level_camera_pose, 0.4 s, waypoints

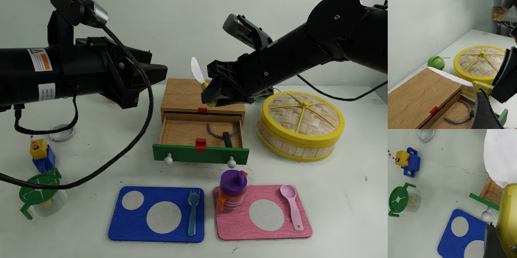R 38 267 381, -64 70 32, 76 52 38, 26. L -61 180 334, 75 25 61, 61 11 -79, 36. Camera 520, 1 67 74, 100 -1 0
R510567345436570532576552538026 L485545333575525561561511421036

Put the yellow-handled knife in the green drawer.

R508567342427563526568572514014 L486553334580526554544535418037
